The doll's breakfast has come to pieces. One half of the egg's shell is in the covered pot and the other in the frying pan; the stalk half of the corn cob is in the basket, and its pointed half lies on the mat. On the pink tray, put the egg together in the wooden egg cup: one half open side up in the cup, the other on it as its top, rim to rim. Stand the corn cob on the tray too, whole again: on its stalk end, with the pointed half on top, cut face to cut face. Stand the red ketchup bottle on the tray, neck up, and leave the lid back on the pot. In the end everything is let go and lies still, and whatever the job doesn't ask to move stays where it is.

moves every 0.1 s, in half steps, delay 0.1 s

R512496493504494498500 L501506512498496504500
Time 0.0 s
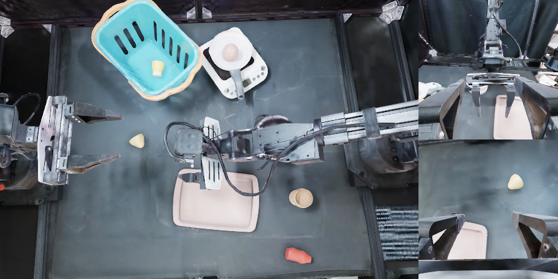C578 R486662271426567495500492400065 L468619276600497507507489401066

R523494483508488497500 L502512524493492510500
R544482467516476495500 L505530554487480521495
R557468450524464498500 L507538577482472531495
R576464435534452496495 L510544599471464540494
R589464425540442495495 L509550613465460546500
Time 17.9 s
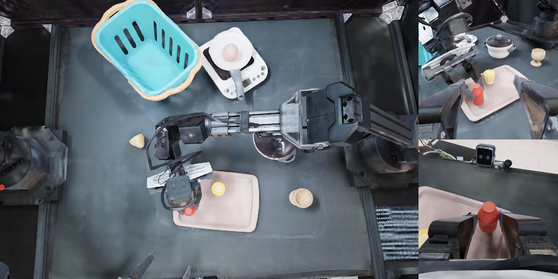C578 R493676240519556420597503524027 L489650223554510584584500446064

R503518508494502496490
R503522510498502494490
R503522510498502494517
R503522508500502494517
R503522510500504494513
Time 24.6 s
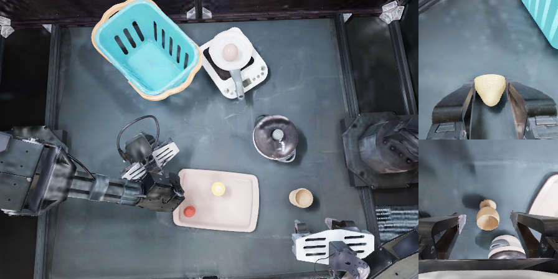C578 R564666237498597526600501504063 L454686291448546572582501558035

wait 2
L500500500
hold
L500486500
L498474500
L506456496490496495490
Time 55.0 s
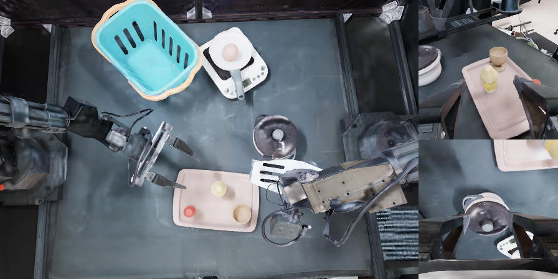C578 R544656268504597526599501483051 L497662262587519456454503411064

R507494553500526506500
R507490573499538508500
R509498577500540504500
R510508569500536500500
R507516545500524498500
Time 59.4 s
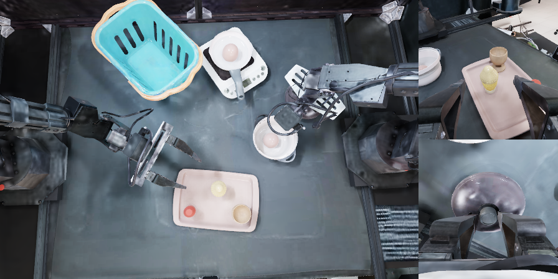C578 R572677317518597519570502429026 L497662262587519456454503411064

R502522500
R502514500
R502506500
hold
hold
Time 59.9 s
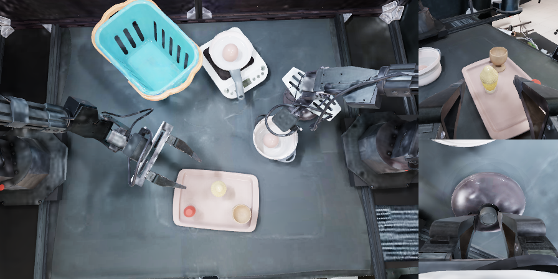C578 R572680317518597519570501429026 L497662262587519456454503411064

hold
R500508500
R500512500
R500514498
R500514498
R500508498
R502504498
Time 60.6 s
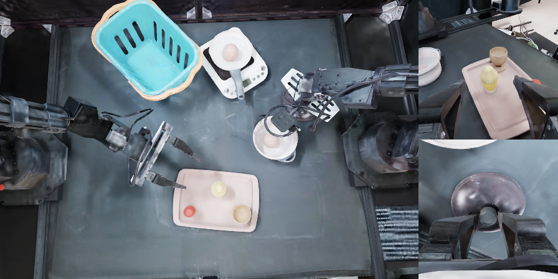C578 R571682317518596519570501428026 L497662262587519456454503411064

R502502498500498500517
R500502500500498500517
R500500500500500500513
hold
hold
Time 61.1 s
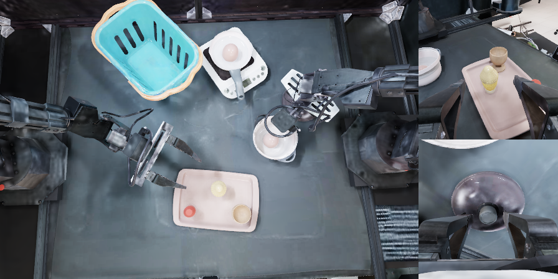C578 R572683317518596519570501428041 L497662262587519456454503411064

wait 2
R494484500500498502500
R488468499502498504500
R480448505505514510505
R467436510507528516505
R451434521507550522506
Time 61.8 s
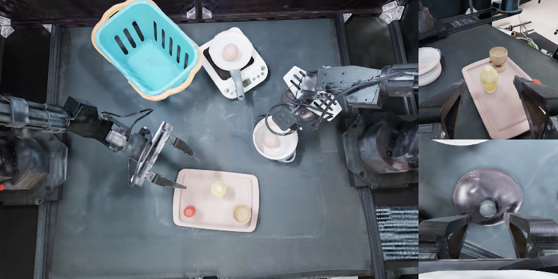C578 R571678317517597520566503425044 L497662262587519456454503411064

R438436530508568527500
R427440541506580528505
R419442547504582526500
R412448553502582526500
R410450556502582524500
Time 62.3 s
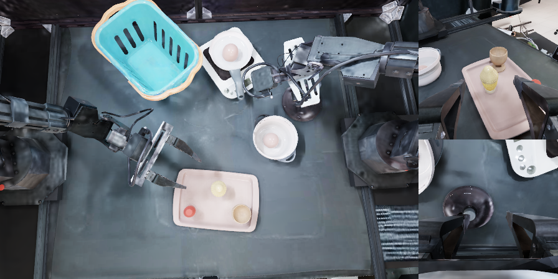C578 R558666323511598517516515402051 L497662262587519456454503411064

R408454560500582524505
R408456560499580522505
R406462562497580522505
R404464562497582522500
R406470562495582520500
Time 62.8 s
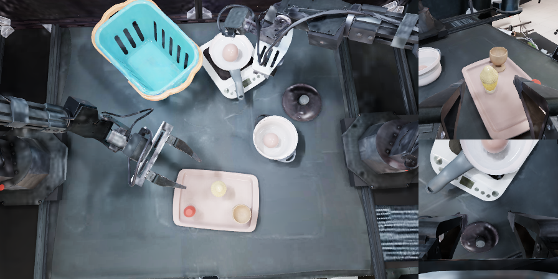C578 R540660335506599510453512413056 L497662262587519456454503411064

R408474562495582518500
R416484557493576514500
R425492551493572514500
R441500538493558510500
R456506531494546506500
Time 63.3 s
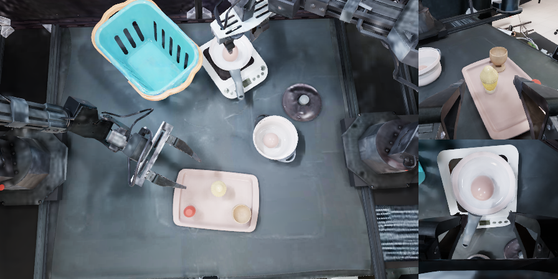C578 R524661345502600501411503455057 L497662262587519456454503411064

R473510518498526504500
R487512511500512504500
R492500507504504506500
R494492508504502504500
R496486506
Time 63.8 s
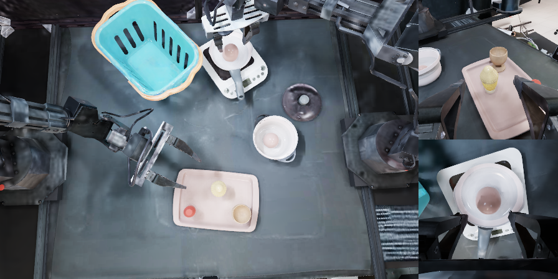C578 R520666347502600498405501469057 L497662262587519456454503411064

R498486506
R498484506
R496484506
R498484506
R496484506
R498486506
R496488504
R496488504
R496490502
R498494500
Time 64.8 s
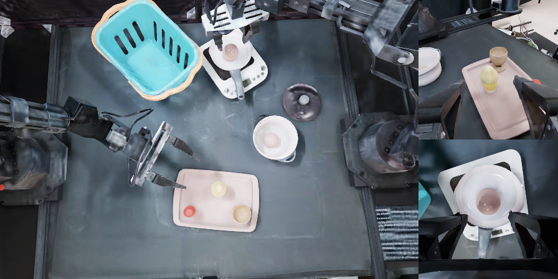C578 R520665348501600498405501470057 L497662262588519456454503411064

hold
hold
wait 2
R500514502 L502494504506498496500
R500528504500500502500 L505490508512494493500
R500544504 L511474517527490486500
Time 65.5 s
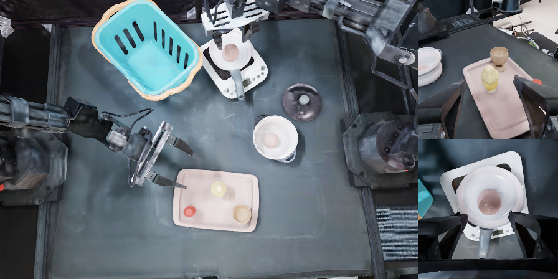C578 R519665348500600499405500470057 L497662263588519457455505411064

R506560500 L515460523539486480500
R510564495494500496500 L516448529554482475500
R510562493494500494500 L518440533562478474500
R510554493494500494500 L522432537564474476500
R512548493496500494500 L525424542564472476500
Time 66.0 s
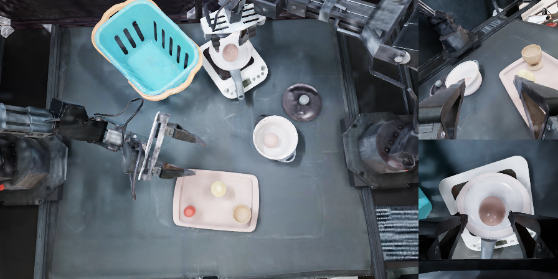C578 R518671349497600501404498471057 L502652272596516476471546416064

R512538493494500494500 L525424544563472482500
R512532493494500494500 L529422546561472484500
R512528493494500494500 L529422546559472490500
R512526495496500496500 L531422546556472496500
R512526495496500496500 L537422546550474499500
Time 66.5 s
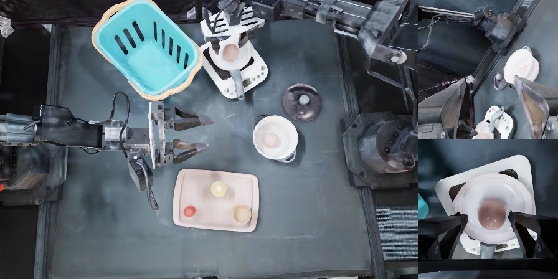C578 R518673349497600501404498471057 L508637284599511504493586449064

R512524493496500494500 L541422545548476503500
R508518495496498496479 L545436543540480507500
R506512496498498496479 L550446539533482510500
R504506498498500498487 L552462531523488510500
R502504498498500498491 L553476523517492509500
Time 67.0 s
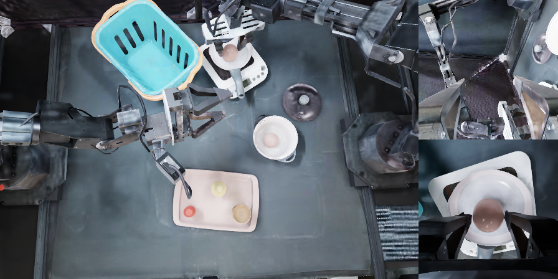C578 R519676349499600499404499470046 L516624296596512525492598483064

R500504498498500500491 L543488515508496504500
R500506498500500500491 L534494508
R500504498 L520494501
R502504498 L510490501
R498484500 L506490500
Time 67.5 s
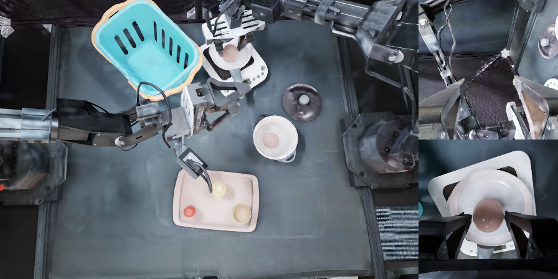C578 R519676349499600499404499471045 L523623298595514528488599489064

R496462502502500502490 L504490500
R496426498498502504490 L504492500
R492390501497504510490 L504492500
R497372478476514525490 L504492500
R505374454454524537490 L502496500
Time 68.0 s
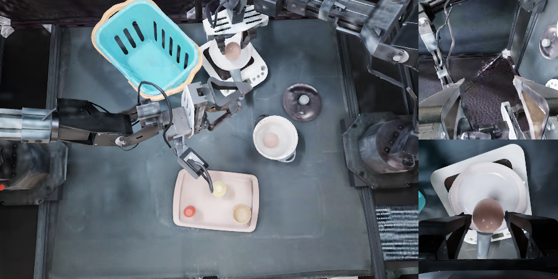C578 R521668346500600493404498472045 L523623298595514528489599489064

R512384439437528544490
R517398425431526542490
R517408415425522539490
R514412407423520539490
R514418407419520539490
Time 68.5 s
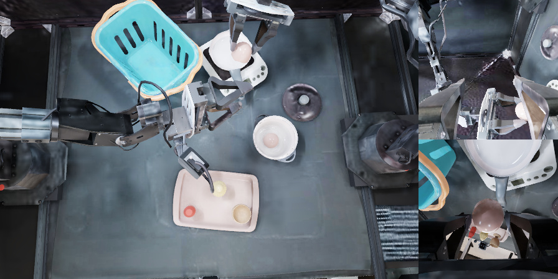C578 R524649332470581450406466502045 L523622298595513528489599488064

R516420409419522539490
R518422411418522537490
R518422413418524535490
R517424417420524533490
R515426419424522531490
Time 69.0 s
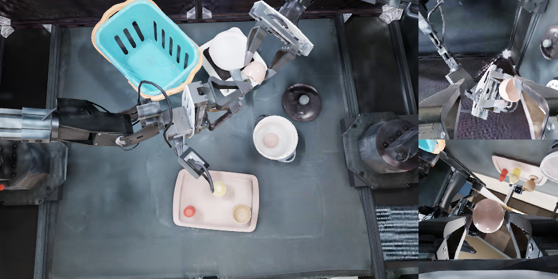C578 R528635313445530422419459542045 L523622298595513528490599488064

R514434431436520526490
R514440441446516523490
R509456456463512518490
R506470468473508514490
R503482484485506509490
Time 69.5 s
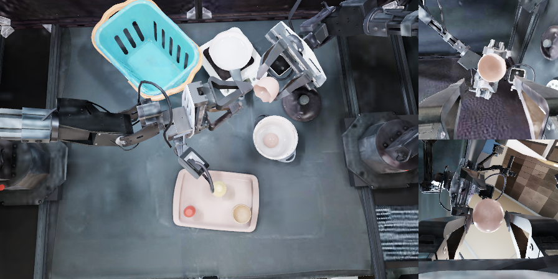C578 R531625300433489427432471567045 L523622298595513528490599488064

R501486492494502506490
R500488496
R500490496
R500490496
R500490496
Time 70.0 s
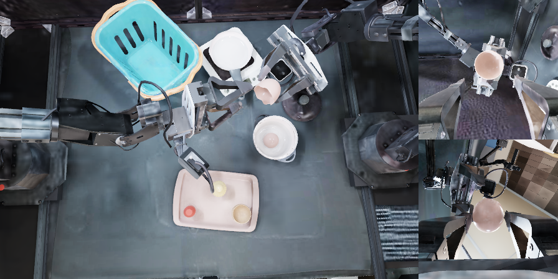C578 R532624299432485428433472569045 L523622298595513528490599488064

R500492496
R500496496
hold
hold
hold
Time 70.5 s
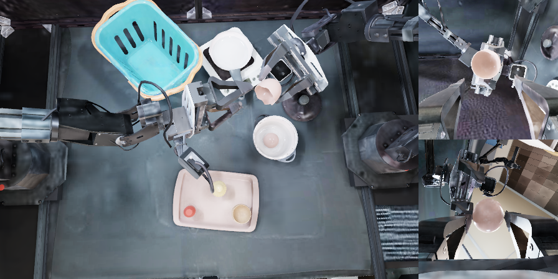C578 R532623299432484428434472569045 L523622298595513528490599488064

hold
L512500503
L524498504498502502500
L536502508
L543504511
L539506511
L531506510
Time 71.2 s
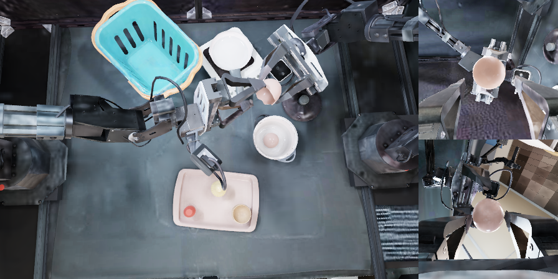C578 R532623299432484428434472569045 L530622300595514527489599488064

L524504508
L518504505
L510502503
L504502502
hold
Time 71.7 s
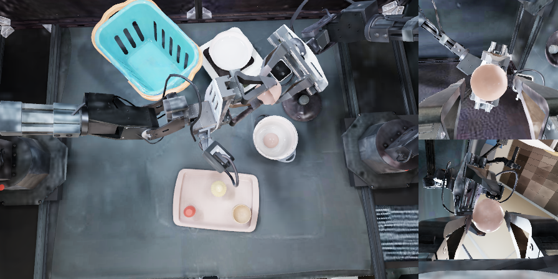C578 R532623299432484428434472569045 L534623301595514527489599488064

hold
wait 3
L500498500500500500472
L500498500500500500472
L500500500500500500482
L498500500500500500491
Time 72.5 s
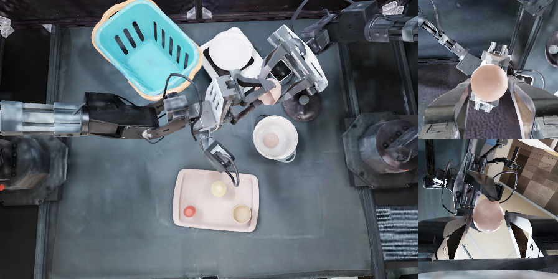C578 R532623299432484428433472569045 L534623301595514527489599487046

L500498500500500500491
L500500500500500500491
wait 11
R500500500500500500517
R500500500500500500517
R500500500500500500513
hold
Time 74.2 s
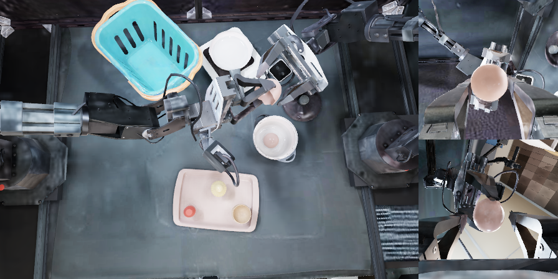C578 R532623299432484428434472569060 L534623301595514527489599487046

hold
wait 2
L484498495
L469498488498502500490
R507504512 L454506463479506509490
R516506525 L450516437463512518490
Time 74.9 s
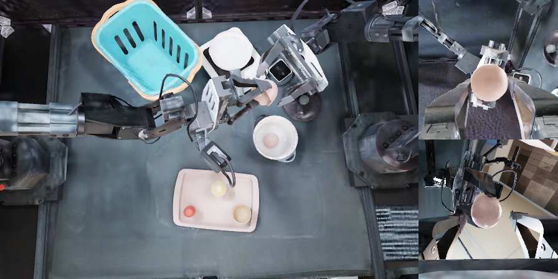C578 R532623299432484428433472569061 L532624300595516526488598485046

R535512544504502492500 L460528403446516529490
R550516561507502484500 L472542374440520536490
R553526551519500459500 L485560357435520544490
R550532535530496436500 L493566353437518548490
R543538515541496422495 L499570358443510552490
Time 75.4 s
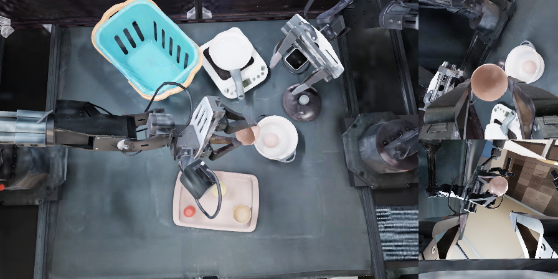C578 R541627306432499427428479567061 L525633279589545504464577447046

R538540506547496421495 L505582362448508559490
R534542502551500423495 L506588366454506563490
R532542498553500423500 L508592368458506563490
R530544494557504427500 L505590388464502560490
R528546494560504432500 L504584400470500556490
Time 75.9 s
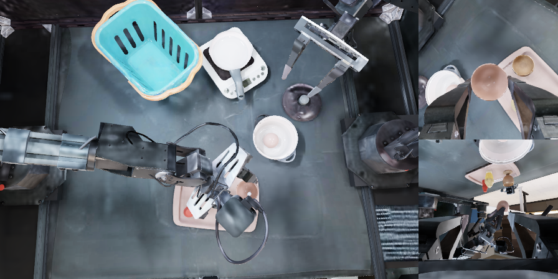C578 R550636305452559435422505563055 L525651251562575478440528425046

R529554492566504438500 L500570430479500543490
R529560490568504442500 L499562452486500533490
R527564490569502452500 L496550472495502518490
R525570492567498458500 L493542484497502508490
R518570499556496469500 L497526488
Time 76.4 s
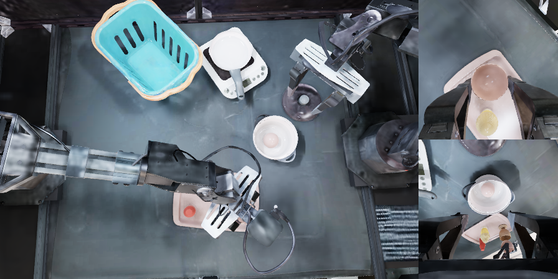C578 R556648300486596474428508569055 L525666241541586469439500421046

R514568503548494475500 L499518490
R509554509529496486500 L497512490
R503542508514496493500 L495508492
R501526510506500496500 L495502492502506498490
R499516510 L497502492502506498490
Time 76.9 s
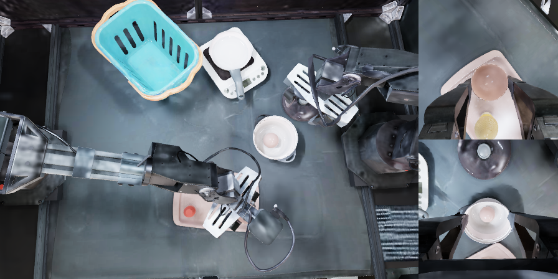C578 R558658299498600498426500567055 L526669241540586468439499421046

R499510508 L495502492
R499510508 L495502492
R500510506 L495502492
R500510506 L495502490
R502506506 L494502494
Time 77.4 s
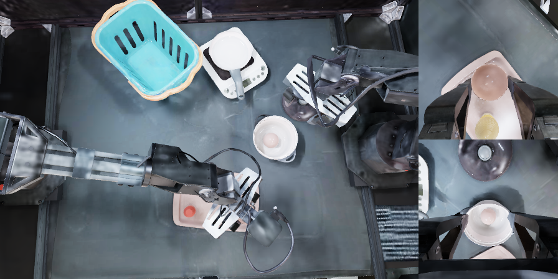C578 R558659300499600499426500567055 L526669240541586468438500422046

R500502504
hold
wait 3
R494506496500494500500 L502506500
R489510489500488500500 L502516500
R476518472500470502500 L500522500
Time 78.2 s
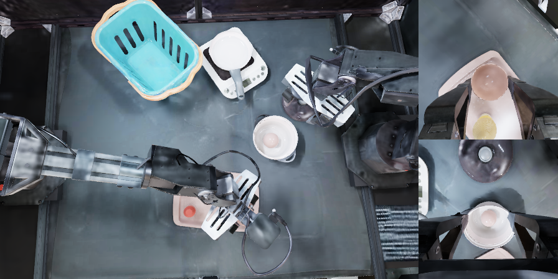C578 R558660300500600499426500567055 L525670239540586468437501422046

R466524460500454504500 L500526502
R453534451502442504500 L500522502
R443540446502436506500 L498514500
R453538457502448504500 L498510500500500502517
R464530472500464502500 L498510502500498502517
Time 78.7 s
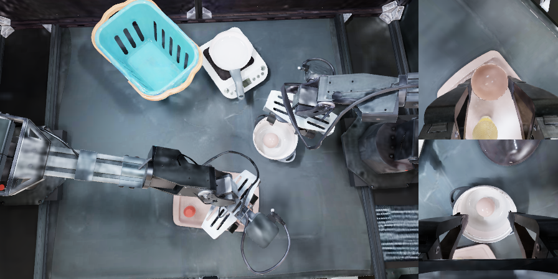C578 R551668291499600500407499536055 L525672239541585468437501422047

R481526485500480498500 L498510502500500502513
R489526491500486498500 L498510502
R490526495500492500500 L498490502
R492528497 L498468504500500498500
R496534498 L493444518498494496500
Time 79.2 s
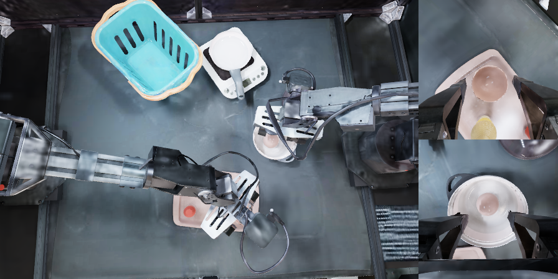C578 R548675288501600499403501524055 L524673239539586468437500423062

R500542498 L490418531497490492500
R500538496 L482416561489468483500
R500532496 L480426593482448475500
R500524496 L476442601476432468500
R500518498 L470452596474428464500
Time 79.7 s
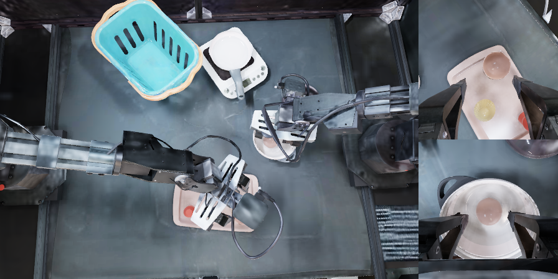C578 R548683288500600499403501524055 L521661248553580471453499412062

R502510498 L463468572476428464500
R502504498 L458480557478430465500
L453494539482432465500
L451504521486434467500
R502500498500496500475 L448518503496438472500
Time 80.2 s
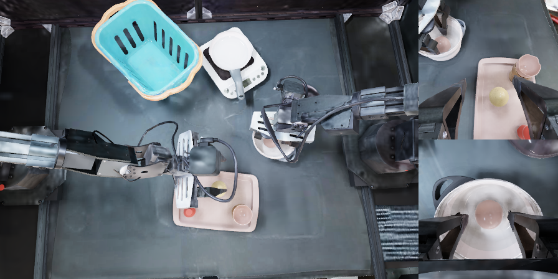C578 R548685288500600499403500524055 L513657262580559497504488401062

R500500498500498500475 L442530492504440476500
R500498498500498500485 L440538472515446479500
R500498498500500500491 L439548458521450481500
R498498498500500500491 L446548438525460480500
R498498500500500500491 L453544427529468480500
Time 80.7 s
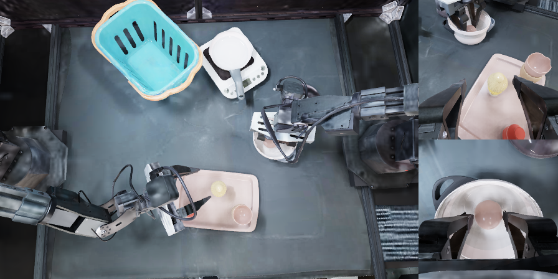C578 R548685288500600499403501522040 L502663256583543535543489410062

R498498500 L467534426527480480500
L474528428523486483500
R494480500500500504490 L483522449517492489500
R488460501 L488518469512494493500
R490426499500498504490 L495510486506498494500
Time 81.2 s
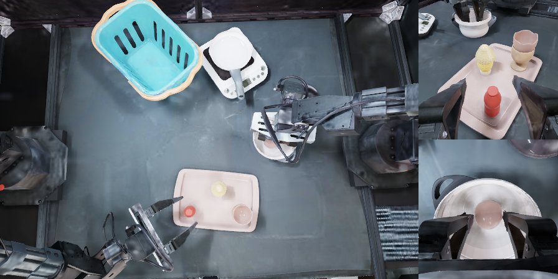C578 R548684288501600499403501522040 L494670243581526552554499416062

R488398499500496506490 L500502494
R474388468501468514490 L504502496
R460390437503442518490 L504500496
R450410407503422516490 L504500496
R449428395503416510490 L504500496
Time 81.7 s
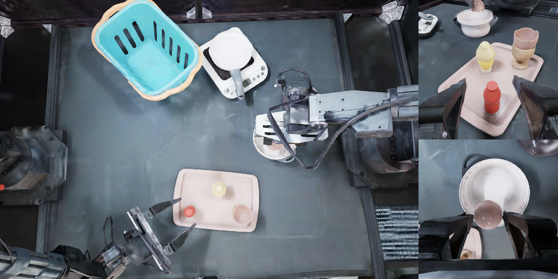C578 R545665281495600499400495499040 L494671242581524554555500417062

R443440388504416506490 L504500496
R437446386504418504490 L502498496
R431456381504420502490 L502500498
R432464377504418500490
R435484386504424496490
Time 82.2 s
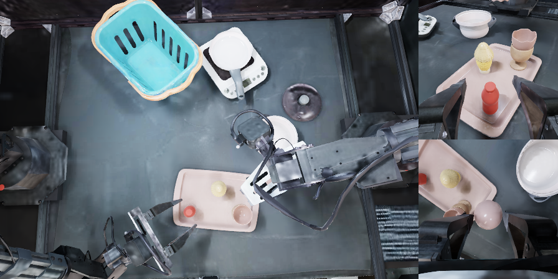C578 R534654256494600498422494438040 L494671242581524553555500416062

R440498396504430492490
R458520429504454492490
R473532458502472494490
R481532483502488498490
R484526493
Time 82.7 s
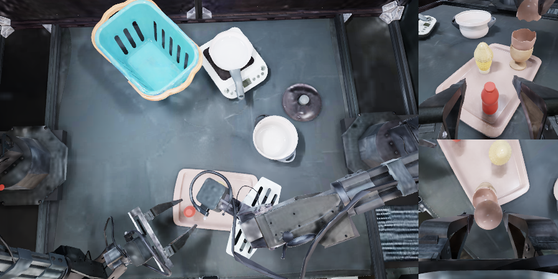C578 R527659240502600501452502412040 L494671242582523553555500416062

R484514497
R490512497
R494506500
R496502500
hold
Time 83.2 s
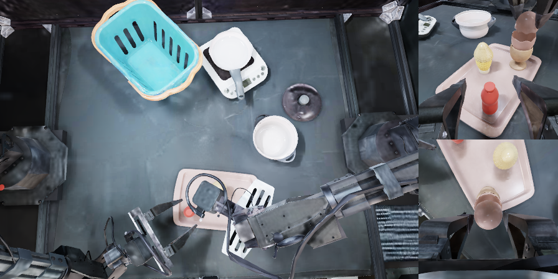C578 R525662239501600501453502412040 L494671242582523553555500416062

R496498500
R496498500
R496496500
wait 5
R498500502
R496500502500500504490
R496504502
R498504502500500500490
R500506502
R502506502
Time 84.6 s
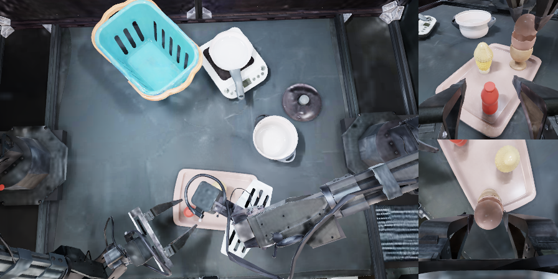C578 R524663239500600501454501411040 L494671242582523553555500416062

R502510502500502496490
R502512502
R502512502
R504512502502502496490
R502512504
R502514502
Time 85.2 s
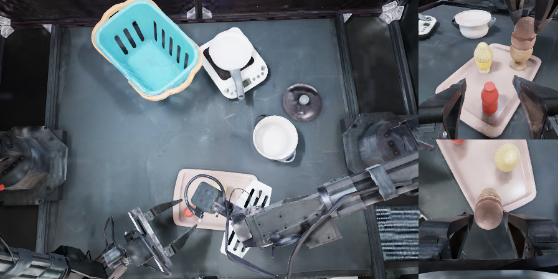C578 R524665239501600501454502411040 L494671242582523553555500416062

R502512502502502496490
R504514502
R504512502
R504516504502502494490
R504516502
R504514502
R502504502500500498490
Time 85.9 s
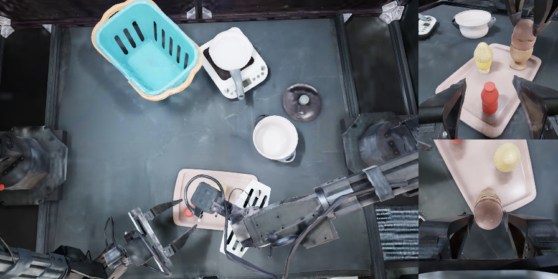C578 R524666239502600502454503411040 L494671242582523553555500416062

R500492500498500502490
R498484500498502504490
R498476500498502506490
R498476500498502506490
R500484500
R500490500
R500492500
